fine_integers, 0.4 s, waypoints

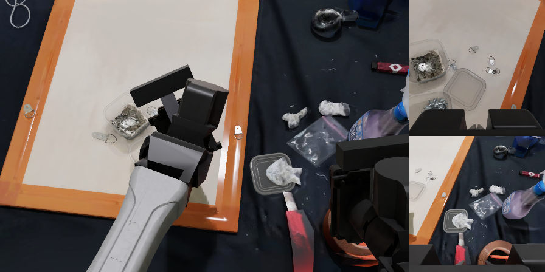R 410 -194 163, 71 6 -70, 9 -100 1, 28. L 552 18 79, 64 5 -76, 31 -93 19, 2. Camera 217 13 836, 42 -2 -91, -4 -100 0
41031,-19413,16273,-28657,-1281,-12107,2793,55165,1774,7930,28262,5558,10467,217

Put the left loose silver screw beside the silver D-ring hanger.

41011,-19416,16260,-28664,-1281,-12095,2825,56907,-3191,7323,27845,475,12832,0
